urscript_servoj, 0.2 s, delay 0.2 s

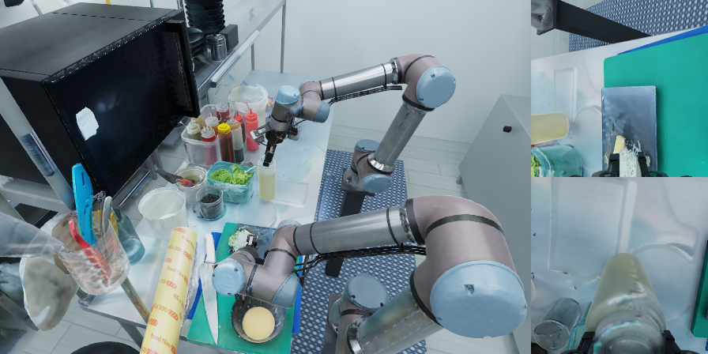R joints 104 -101 118 -121 -91 6, 412 -116 251, 25 3 -97, -14 99 0, 59. L joints 88 -101 137 -130 -135 -6, 350 281 187, 4 -71 -70, -4 70 -71, 16. Camera 174 803 1023, 19 -71 -68, -97 -26 0
servoj([1.8199, -1.7622, 2.0531, -2.1068, -1.5948, 0.1097]) # right
rq_move(84) # right
servoj([1.5308, -1.7681, 2.3852, -2.2670, -2.3512, -0.1097]) # left
rq_move(207) # left

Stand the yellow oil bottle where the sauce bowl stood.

servoj([2.0571, -1.6049, 1.9796, -2.1901, -1.6486, 0.3202]) # right
rq_move(140) # right
